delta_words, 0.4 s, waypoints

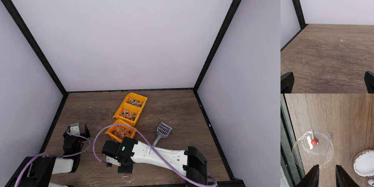R -62 750 177, -7 100 2, 5 -2 100, 20. L -384 775 395, -26 23 94, 97 5 26, 88. Camera 873, 1 75 66, 100 -1 0

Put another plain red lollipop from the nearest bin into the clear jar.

R left 31 up 8 away 150 tipnear 9 cw 19 tipleft 8 close 4 L right 0 tipaway 0 open 1
